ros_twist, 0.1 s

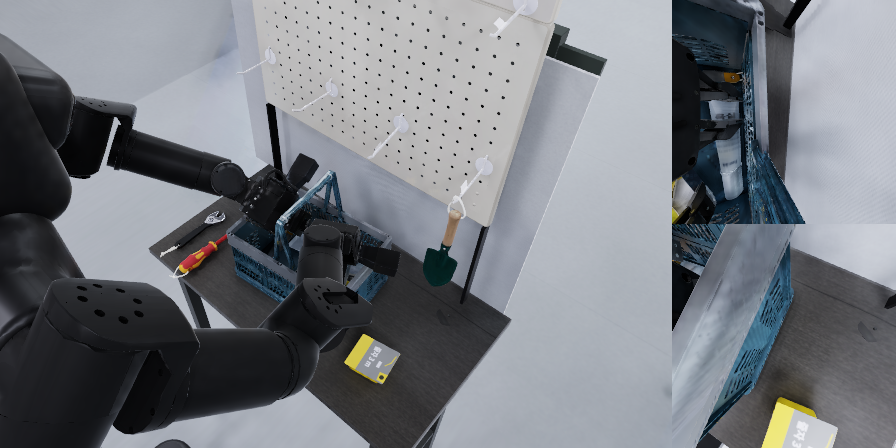R 500 -58 46, 10 4 -99, -88 -47 -10, 73. L 565 92 68, 53 -2 -85, 7 -100 7, 28. Camera 3 -508 1013, 49 45 -75, 67 -74 0

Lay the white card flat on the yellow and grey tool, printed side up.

right_twist: {linear: {x: -0.003, y: -0.003, z: -0.002}, angular: {x: 0.00, y: 0.00, z: 0.00}}
right_gripper: {position: 0.032}
left_twist: {linear: {x: 0.000, y: 0.000, z: 0.000}, angular: {x: 0.00, y: 0.00, z: 0.00}}
left_gripper: {position: 0.028}
